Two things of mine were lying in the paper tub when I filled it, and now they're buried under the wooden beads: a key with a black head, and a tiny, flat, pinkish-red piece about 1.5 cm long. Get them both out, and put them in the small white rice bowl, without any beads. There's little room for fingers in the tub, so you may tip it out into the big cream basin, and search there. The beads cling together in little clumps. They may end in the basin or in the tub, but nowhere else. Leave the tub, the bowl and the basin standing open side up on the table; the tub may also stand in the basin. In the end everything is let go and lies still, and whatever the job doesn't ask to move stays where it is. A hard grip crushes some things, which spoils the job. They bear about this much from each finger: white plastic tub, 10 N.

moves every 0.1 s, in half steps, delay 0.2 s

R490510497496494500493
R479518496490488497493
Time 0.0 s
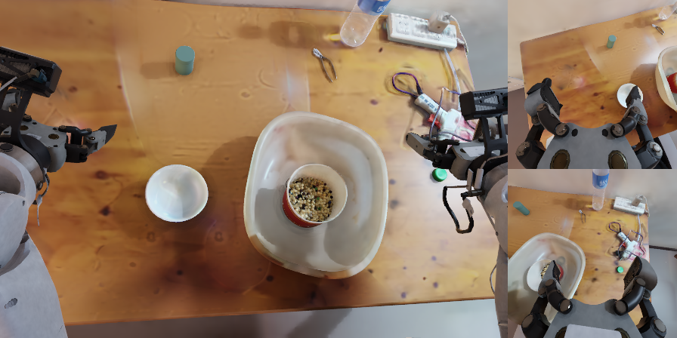C567 R611665333485557581598497521121e629662211 L466664324519558579598497478121e485658210

R467530494484482496483
R457536491482478495486
R455540490480476494479
R455540490479476496486
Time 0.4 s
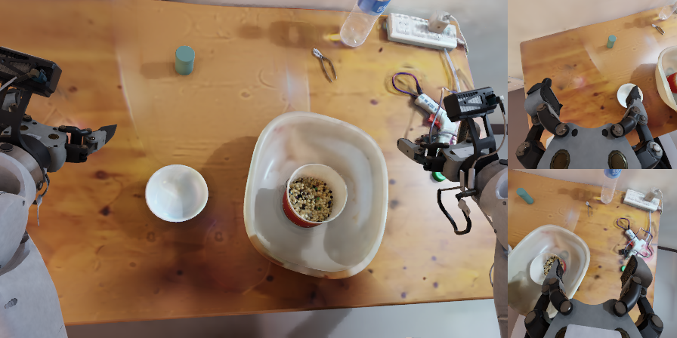C567 R606669332478564574595497531107e630662214 L466664324519558579598497478121e485658210

R456538493479476496480
R455538492480476494486e525492542
R455538492482476495479e531488545
R459540492480476494486
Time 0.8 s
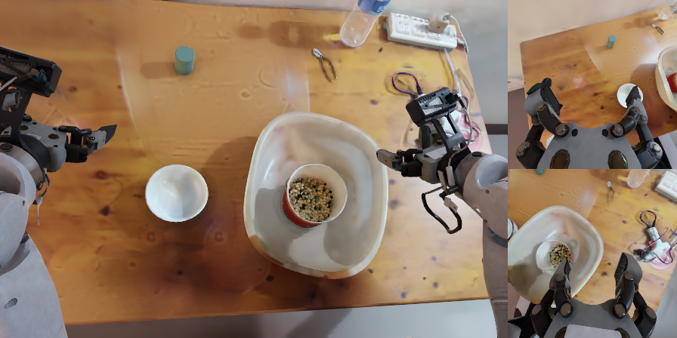C567 R595678329467575557587501549079e632661222 L466664324519558579598497478121e485658210

R460540490479476493479
R456538493480476494486
R456534493482478495479e522480552
R463528494486482497486e533476549
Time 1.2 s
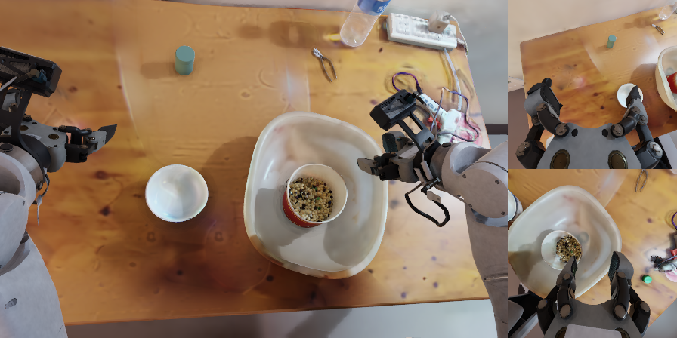C567 R587686327462583541579505561057e635659230 L466664324519558579598497478121e485658210

R481526497489484494492
R491516500493492496500
R489512499494494499487e523482525
R484512496494492499487e530478529
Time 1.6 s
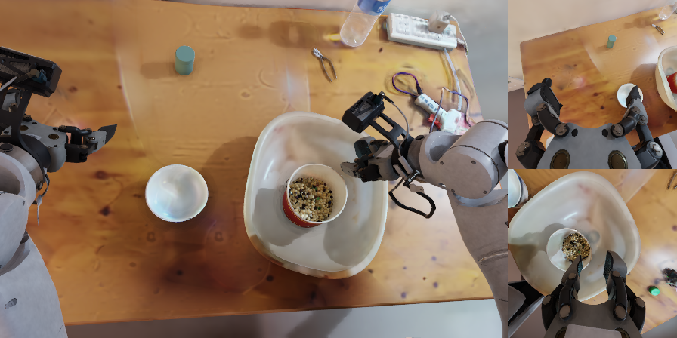C567 R581691325460587528571510570041e638656238 L466664324519558579598497478121e485658210

R495514497494492495492
R494512499495494497500
R492510498494494499500e518482523
R488510496494494499500e523478525
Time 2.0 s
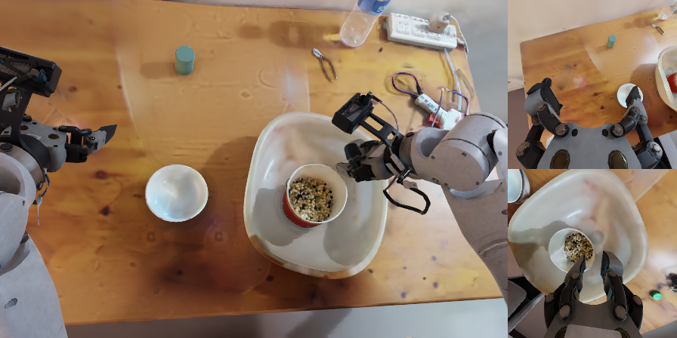C567 R578693325459588522568513573028e641653243 L466664324519558579598497478121e485658210

R497510501497496496500
R496510500497496496500
R496506498e511488513
Re513488509
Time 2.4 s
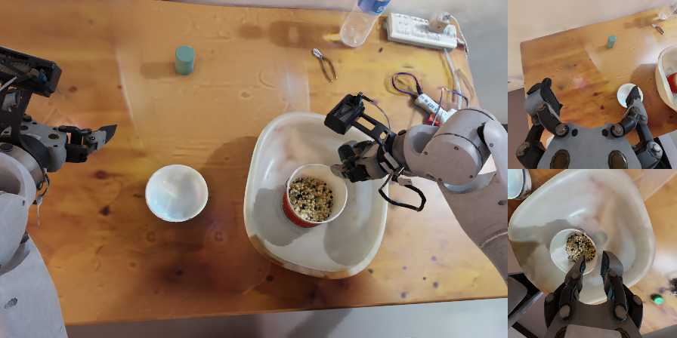C567 R576696324459590518565515575028e643650247 L466664324519558579598497478121e485658210

R505500503
hold
hold
hold
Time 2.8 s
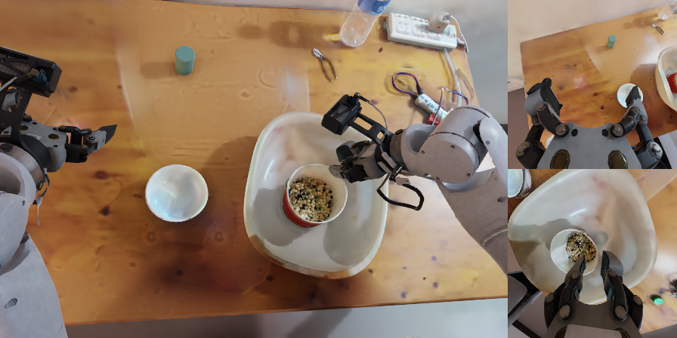C567 R576695324459590517564515575028e644649248 L466664324519558579598497478121e485658210

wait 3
R502512501
R504522500
R505540498
R508552497e514494498
R503554495498500499485e513494500
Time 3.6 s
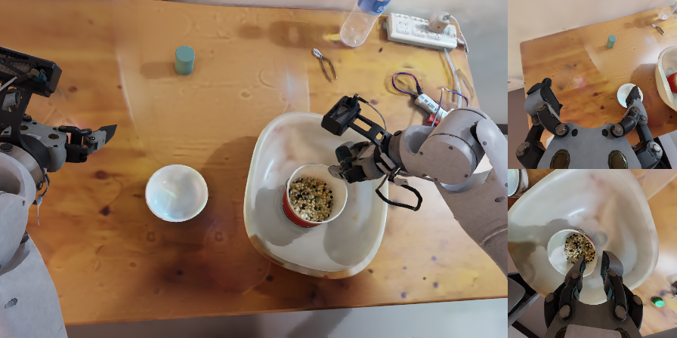C567 R576699325459590518564515575028e644649248 L466664324519558579598497478121e485658210

R506550497498500499485
R501538498500500500491
R498530495
R494518495500500500492
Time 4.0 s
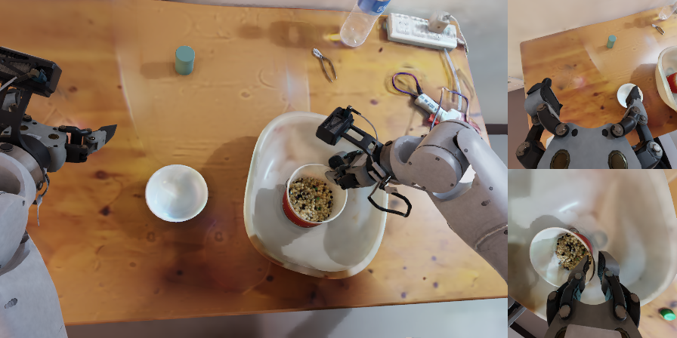C567 R577709325459590517565515575014e645649248 L466664324519558579598497478121e485658210

R496510495500500500492
R496504498
R499504497
R499488497
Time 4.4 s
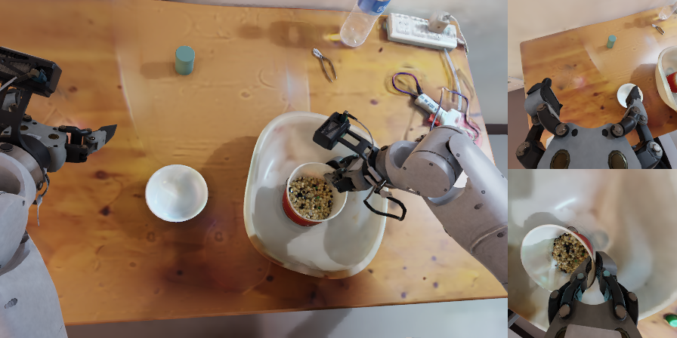C567 R576711324459590517565515575006e645649247 L466664324519558579598497478121e485658210

R499470497
R499446502500498500507
R500430504e520480517
R499450506e518482514
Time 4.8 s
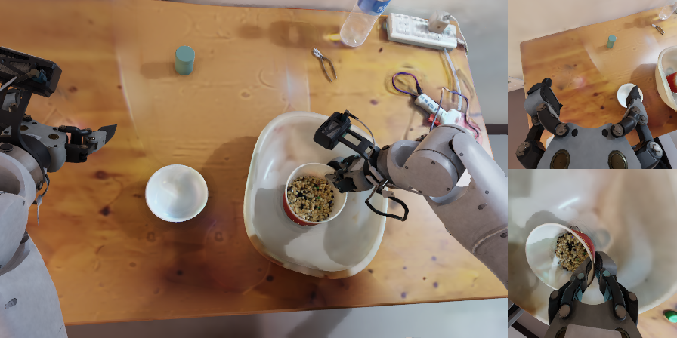C567 R576708323460590516565516575005e646649247 L466664324519558579598497478121e485658210

R502482505
hold
hold
hold
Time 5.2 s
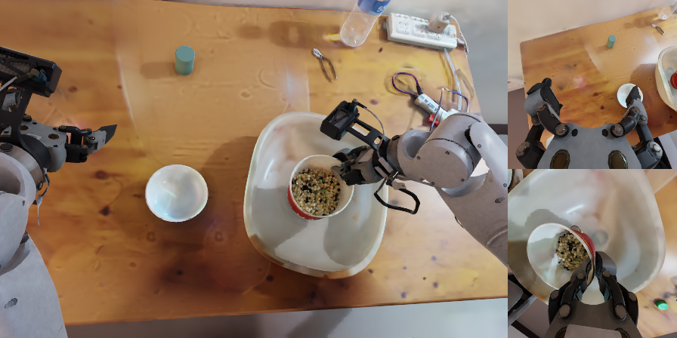C567 R576700324459590517564515575005e648647249 L466664324519558579598497478121e485658210

R501494503506496497500
R501490507514490491500
R500482513521484486500
R499478515525480482500
R499474515526478480500e518478518
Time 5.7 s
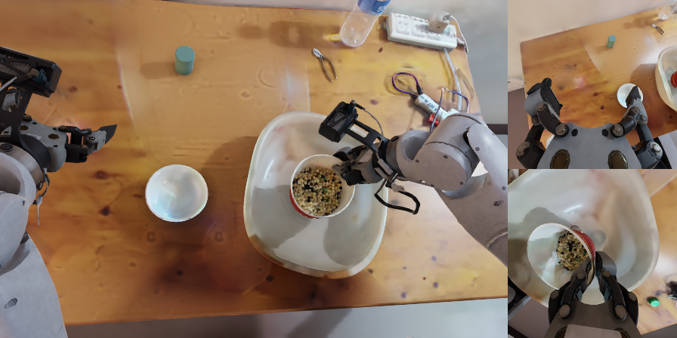C567 R577699325464591522560505580005e649645250 L466664324519558579598497478121e485658210

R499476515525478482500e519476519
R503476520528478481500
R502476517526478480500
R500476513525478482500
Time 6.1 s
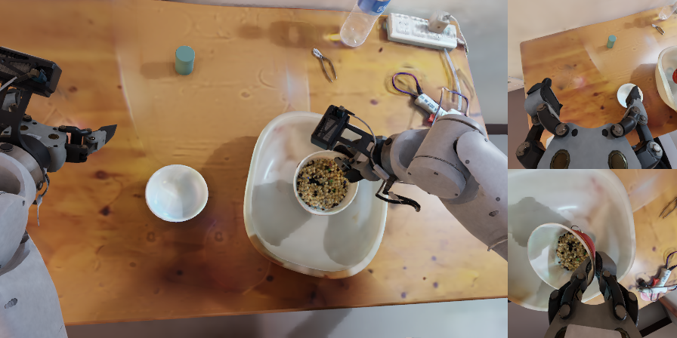C567 R577695328471590532548484586005e651643252 L466664324519558579598497478121e485658210

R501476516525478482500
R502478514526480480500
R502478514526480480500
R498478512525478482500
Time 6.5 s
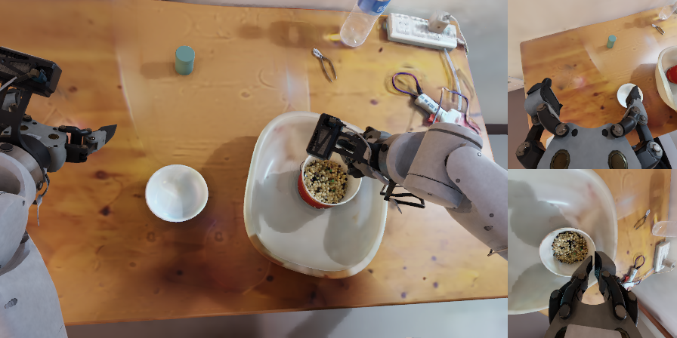C567 R578691332478587545531462587003e653640254 L466664324519558579598497478121e485658210

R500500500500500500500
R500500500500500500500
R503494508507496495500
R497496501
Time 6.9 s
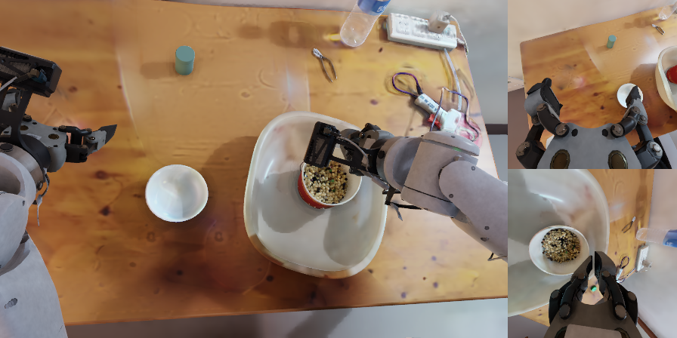C567 R578689333481583552521452585003e654639254 L466664324519558579598497478121e485658210

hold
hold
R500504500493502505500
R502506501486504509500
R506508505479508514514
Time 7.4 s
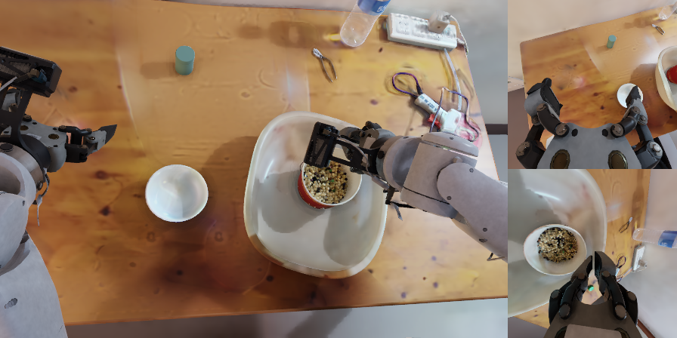C567 R578688333481583552519451585003e654639254 L466664324519558579598497478121e485658210

R504510505475512518508
R507512508474512520500
R507512508472512519500
R507512508472512519510
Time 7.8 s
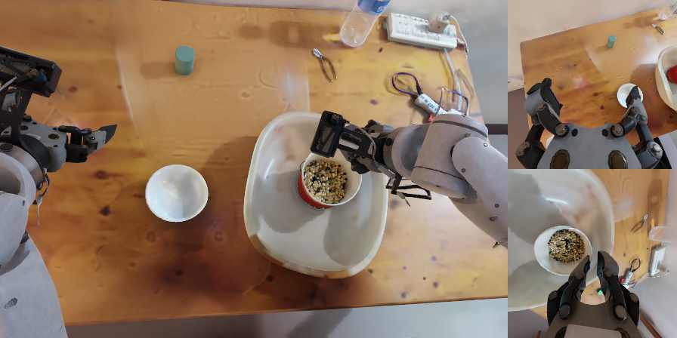C567 R579691333474588540528468590012e653639255 L466664324519558579598497478121e485658210

R505512507473512517510
R508514506473512517512
R506514505472512519507
R505536507482508513500
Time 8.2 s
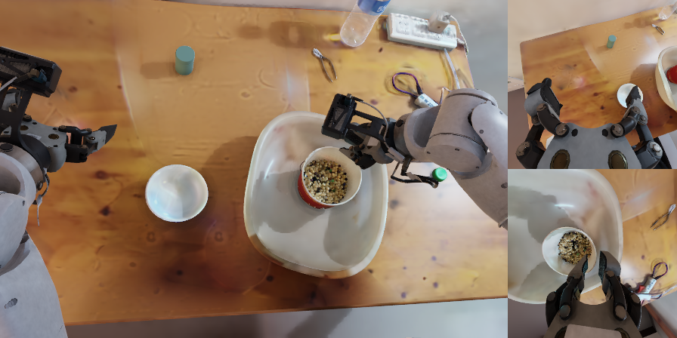C567 R580694333464590523538492592021e651639257 L466664324519558579598497478121e485658210

R503554508493504505500
R498558499497502501487
R497552496497500501487
R496540495497500501492
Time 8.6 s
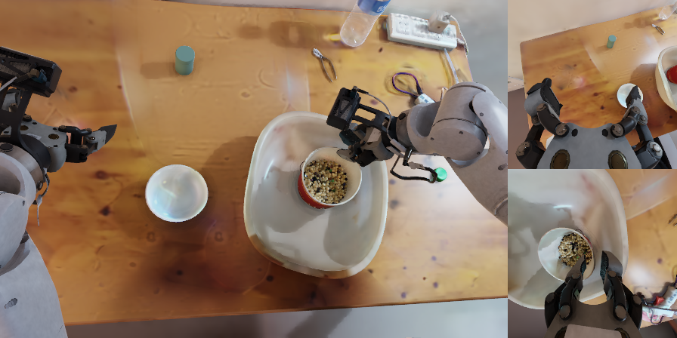C567 R581702335458590516543504590022e649640258 L466664324519558579598497478121e485658210

R496532498
R496520498500500500492
R497512496500500500492
R499506497
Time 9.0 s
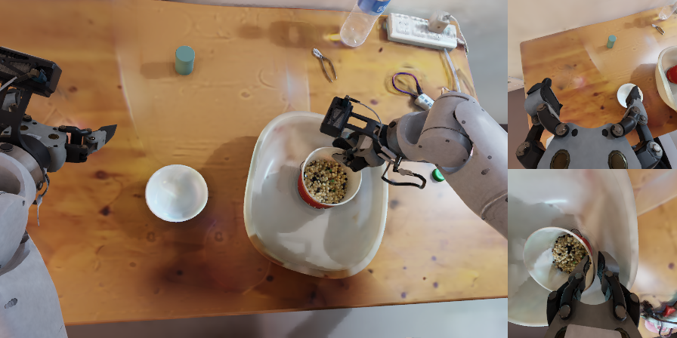C567 R580708335458589516543504590010e647641258 L466664324519558579598497478121e485658210

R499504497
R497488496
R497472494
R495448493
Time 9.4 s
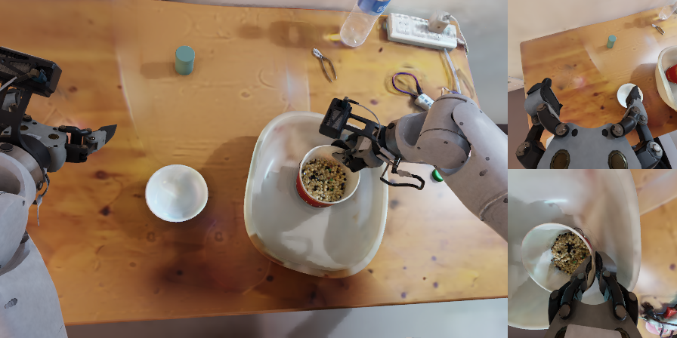C567 R580708335458590515543504590005e647641258 L466664324519558579598497478121e485658210

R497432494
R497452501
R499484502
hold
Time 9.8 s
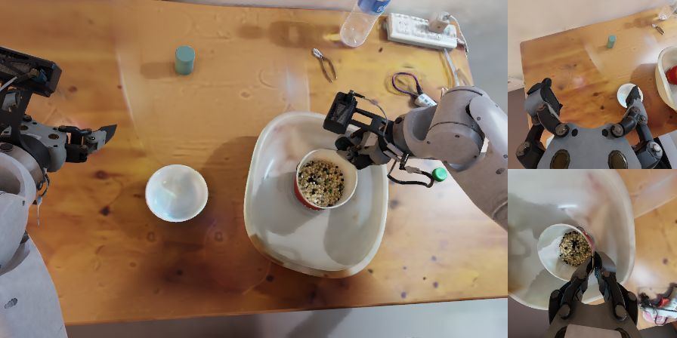C567 R579699333458590515543505590003e649640258 L466664324519558579598497478121e485658210

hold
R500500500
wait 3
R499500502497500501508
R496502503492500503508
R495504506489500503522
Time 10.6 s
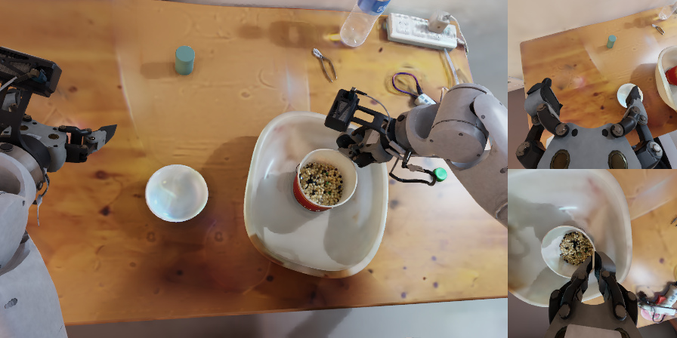C567 R579698333458590515543505590004e649639258 L466664324519558579598497478121e485658210

R495508506487500504518
R495524504489502503511
R496534503
R496528498
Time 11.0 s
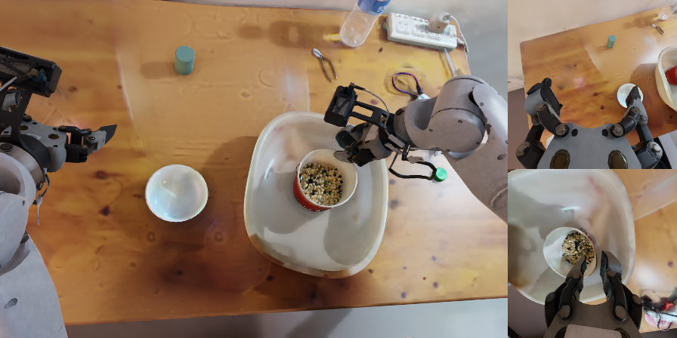C567 R579700333456589508543513590026e647639260 L466664324519558579598497478121e485658210

R497526494500498500486
R497526496500498500486
R498528495498500499491
R497522496
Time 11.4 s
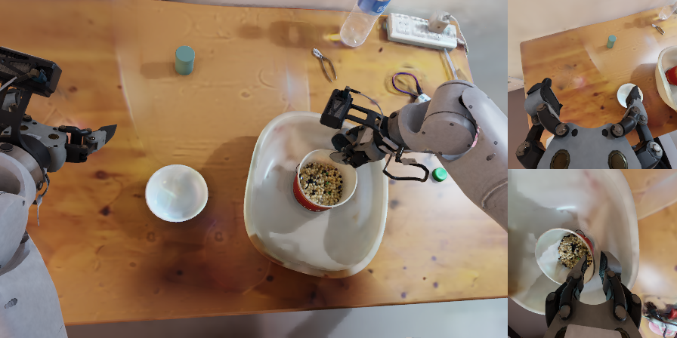C567 R578705334456589508543513589019e645640260 L466664324519558579598497478121e485658210

R497512496
R497512496
R499514497
R497518496
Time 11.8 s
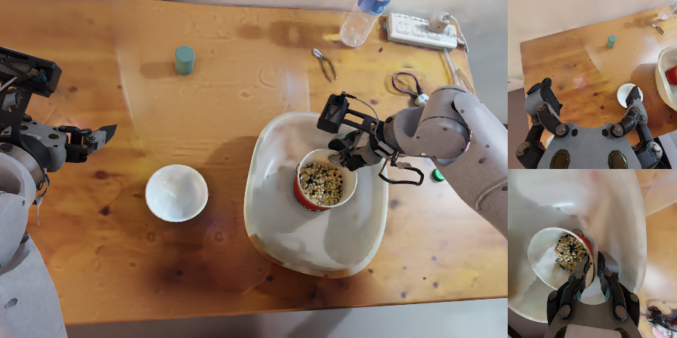C567 R578708334456589508543513589014e644641260 L466664324519558579598497478121e485658210

R497516496
R497512496500498500493
R499508497500498500493
R499506497
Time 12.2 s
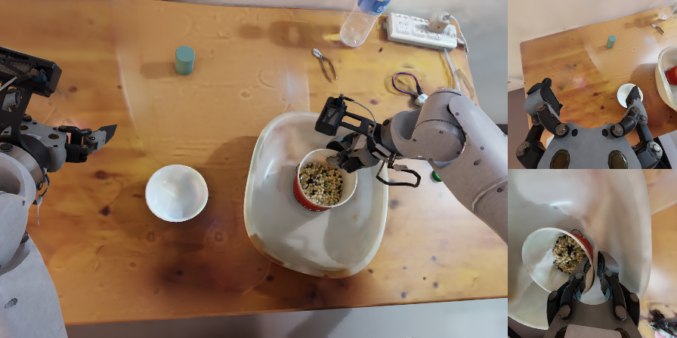C567 R578711333456589508543513589010e643641260 L466664324519558579598497478121e485658210

R501504498
R501504498
R501504498
R501504498
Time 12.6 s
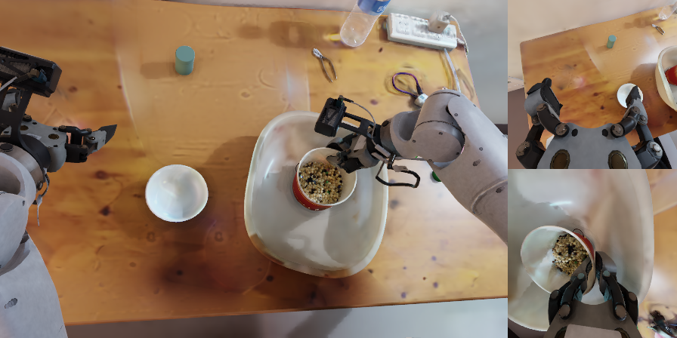C567 R578711333456589508543513589005e643641260 L466664324519558579598497478121e485658210

R501504498
R501504498
R501504498
R501504498
R501504498
R499496497
R498488495
R497472494
R496458495
R495454497
R496454498
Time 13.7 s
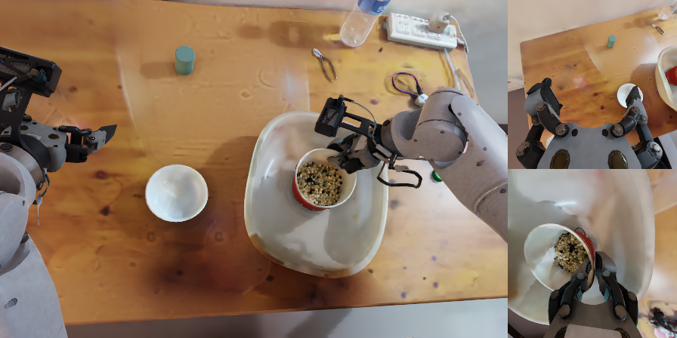C567 R578708332456590507543514589005e644641260 L466664324519558579598497478121e485658210

R497472501
R500486504
R501496503
R499496502
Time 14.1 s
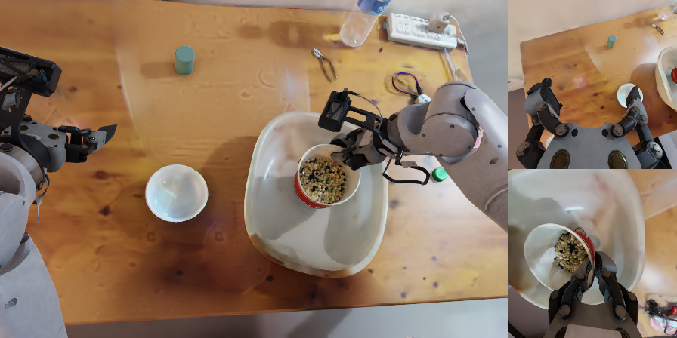C567 R577701331456590507543514589005e646640260 L466664324519558579598497478121e485658210

R499496502
R499496502
R501496503
hold
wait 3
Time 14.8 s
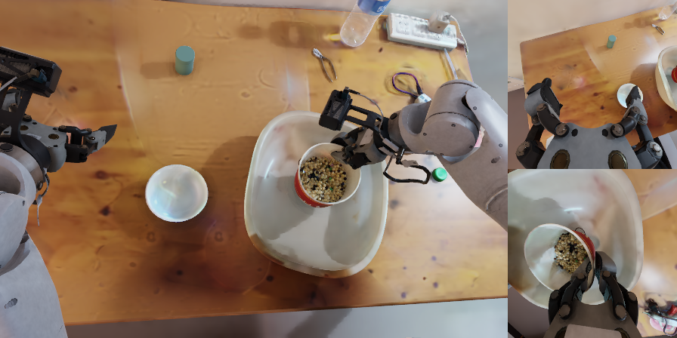C567 R577701331456589508543513589005e646640260 L466664324519558579598497478121e485658210

R501494503507496495500
R501488503514492491500
R500482504523488487500
R501480507529486483500
R500480504530484482500
R498480504529482483500
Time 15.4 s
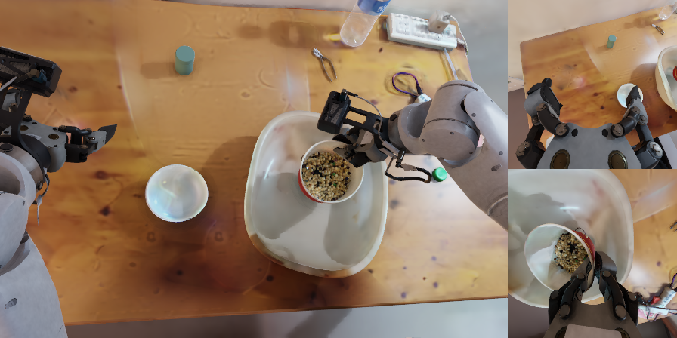C567 R578698333462591517538499593005e648639259 L466664324519558579598497478121e485658210

R500480504529482483500
R501480503530484482500
R501482503530484482500
R498482504529484483500
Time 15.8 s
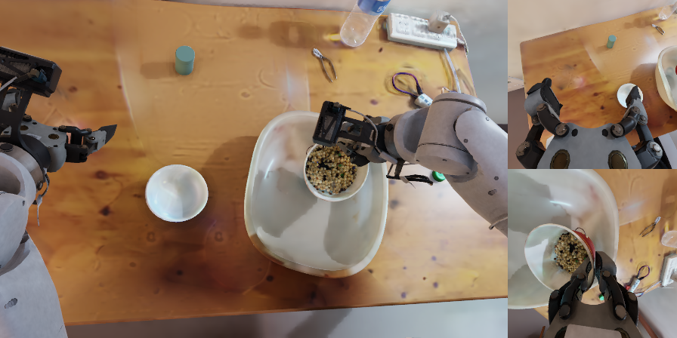C567 R578693335471590533525474593005e651638258 L466664324519558579598497478121e485658210

R500480504529484483500
R498480504529484483500
R499480502530484482500
R499482502528484481500
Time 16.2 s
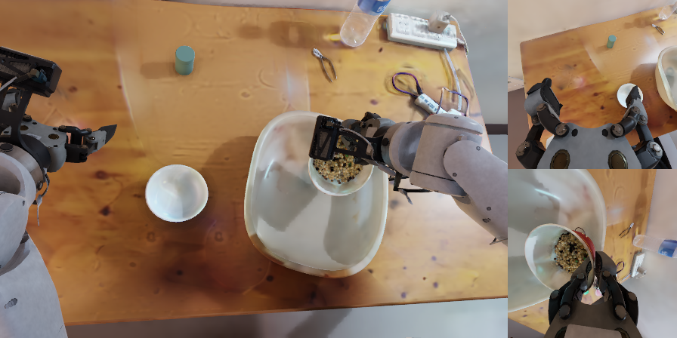C567 R579687338478583552508448585005e654637256 L466664324519558579598497478121e485658210

R499482502527484483500
R498480504529484483500
R495482497532486483500
R490486488532488483500
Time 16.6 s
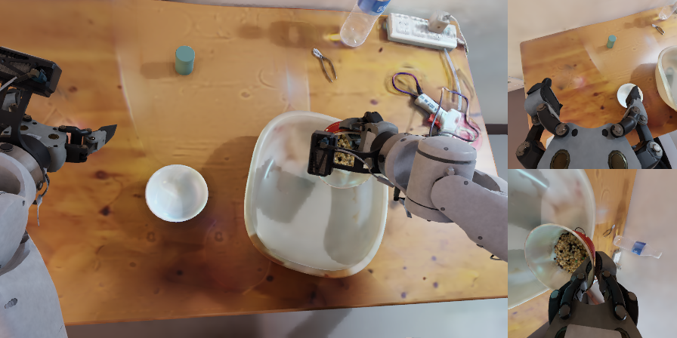C567 R579683339482574565493433574005e656636255 L466664324519558579598497478121e485658210

R480492474532490485500
R477496466533492488500
R469502455532494490500
R468506449532496490500
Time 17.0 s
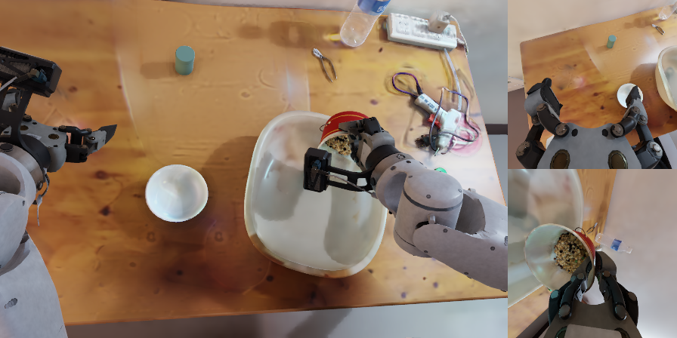C567 R577679338485557581480418554005e657637253 L466664324519558579598497478121e485658210

R460508443532496490500
R458508442532498490500
R458510442533498492500
R457508444533498492500e460544468
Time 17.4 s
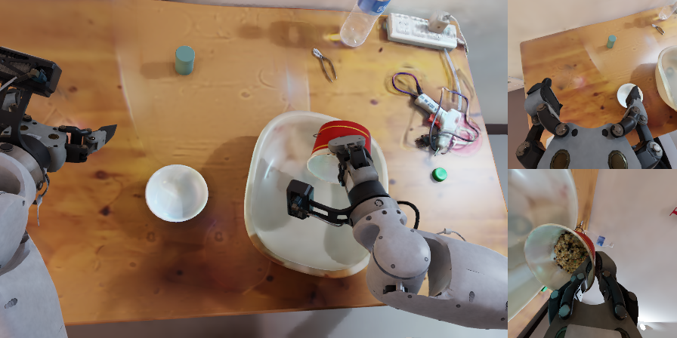C567 R571677328488531594472408527005e653643249 L466664324519558579598497478121e485658210

R449506460530498491500e449546471
R442504477526500493500
R447494511518500496500
R454492537510498498500
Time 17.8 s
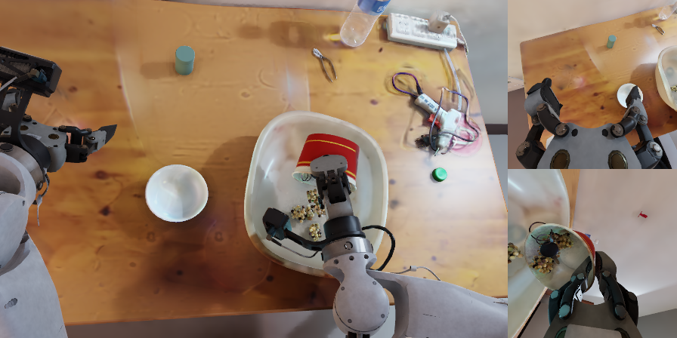C567 R562676321489508599466406504005e645650246 L466664324519558579598497478121e485658210

R477486558510498498500e470506509
R495486565510500498500e480502508
R523498559508502497500
R534500552510500498500
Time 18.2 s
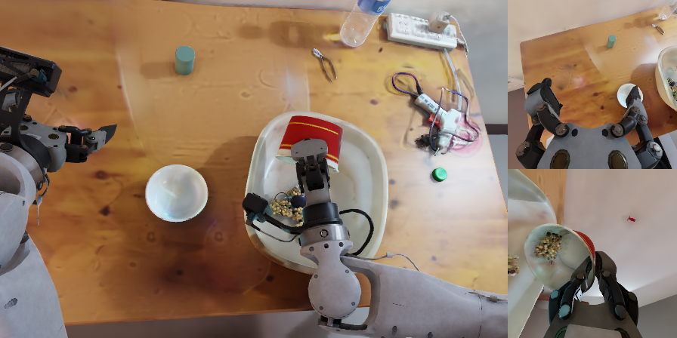C567 R557675329488503599465406498005e639652248 L466664324519558579598497478121e485658210

R553496532511500497500
R564490515509500496500
R561488487509500496500
R556488466511500497500
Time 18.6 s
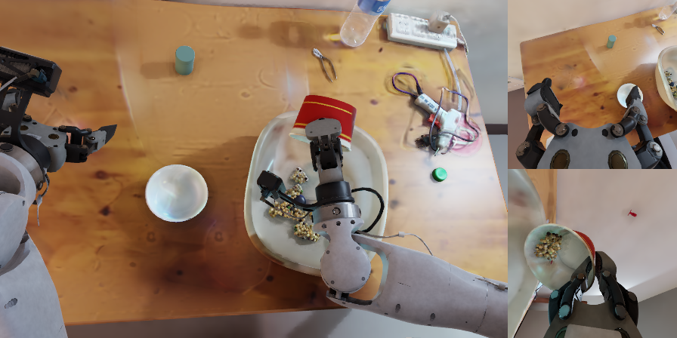C567 R566674338488496599464407492005e643649249 L466664324519558579598497478121e485658210

R538500445508500497500
R524506436506500497500
R505508430505498498500
R497508428505498498500
